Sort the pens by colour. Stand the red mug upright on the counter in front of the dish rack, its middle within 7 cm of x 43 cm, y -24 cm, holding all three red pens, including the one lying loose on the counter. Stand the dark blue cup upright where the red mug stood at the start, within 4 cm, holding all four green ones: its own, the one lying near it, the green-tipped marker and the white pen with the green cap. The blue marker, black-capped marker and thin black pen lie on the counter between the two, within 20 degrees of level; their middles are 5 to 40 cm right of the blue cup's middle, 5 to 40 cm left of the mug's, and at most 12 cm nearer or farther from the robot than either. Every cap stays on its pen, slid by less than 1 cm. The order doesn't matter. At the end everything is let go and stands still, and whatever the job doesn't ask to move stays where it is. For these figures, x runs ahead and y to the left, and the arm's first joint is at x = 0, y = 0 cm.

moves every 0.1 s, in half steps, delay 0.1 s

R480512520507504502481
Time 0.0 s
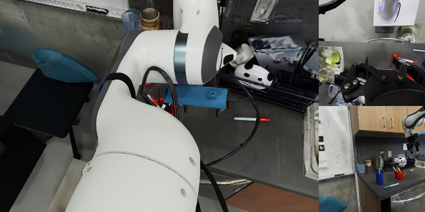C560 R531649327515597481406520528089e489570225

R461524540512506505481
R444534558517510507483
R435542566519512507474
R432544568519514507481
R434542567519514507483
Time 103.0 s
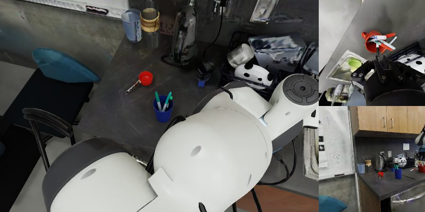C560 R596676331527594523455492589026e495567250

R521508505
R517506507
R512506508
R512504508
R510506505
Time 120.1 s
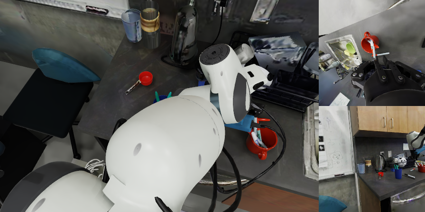C560 R575674339548588501424541549026e488567246

R517492493509500489500
R517492493509500489500
R513494494507500493500
R507498496506500495500
hold
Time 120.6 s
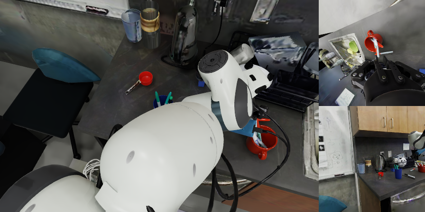C560 R577672337552585504426543551026e486568245

hold
hold
hold
hold
hold
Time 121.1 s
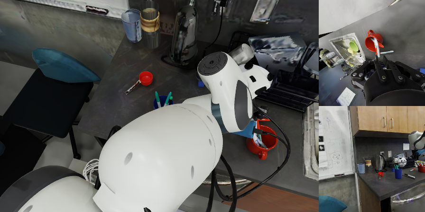C560 R578672337553584505426543552026e486568245

hold
hold
hold
hold
R507510502494490505500
R514518506490480509500
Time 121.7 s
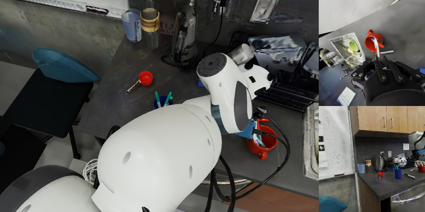C560 R578672337554584506426543552026e486568245

R521530508488474513500
R523538511489476515500
R519538512491480514500
R515536516494486511500
R514530519495492510500
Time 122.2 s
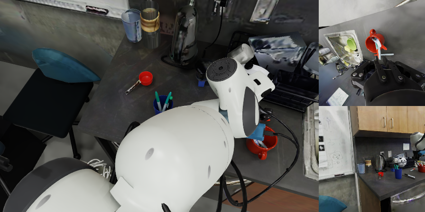C560 R580676336550586507420543541026e489567247

R514526519498494507500
R519524518497496505500
R522524515498496504500
R523524514
R520520514
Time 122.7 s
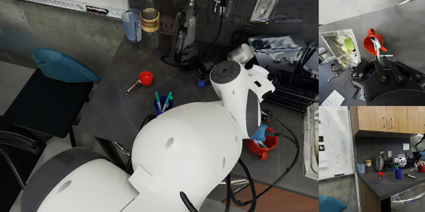C560 R581680337548587507418542539026e492567249

R516516512
R513510512
R512506513
R512504513
R511504512
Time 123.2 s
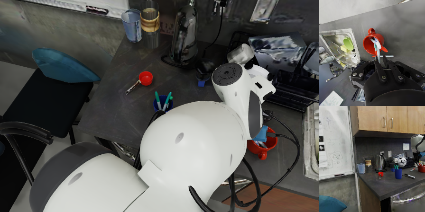C560 R582681338548588508417542538026e494567251

R511506509
R507506507
R502504506
R498502504
R496500501
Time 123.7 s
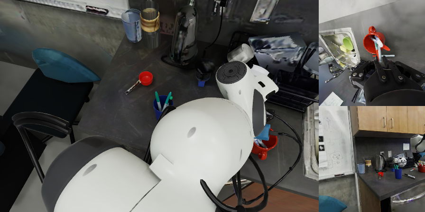C560 R584682339547588507417541538026e497567252

R496498498
R497496497
R499496496
R499496496
R499496496
R499496496
R499498496
R499498496
R499498496
R498498494
R498500494
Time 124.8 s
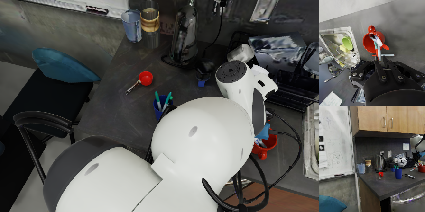C560 R584682339547588508417541538026e497567252

R499500496
R497502497
R497502497
R497502497
hold
hold
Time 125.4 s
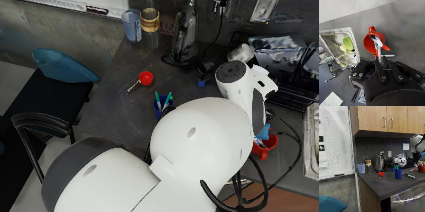C560 R584682339547588507417541538026e497567252

hold
hold
hold
R499500501500500500475
R499500501500500500475
R499500501500500500477
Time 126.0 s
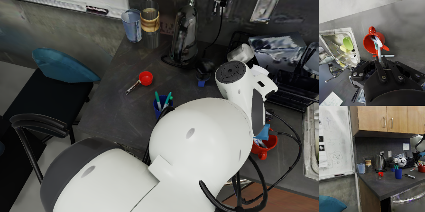C560 R584682339547588507417541538013e496567252

R500500500500500500487
R500500500500500500491
R500500500500500500491
R500500500500500500491
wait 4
R498484507
R495468515
R491446526
R491430538
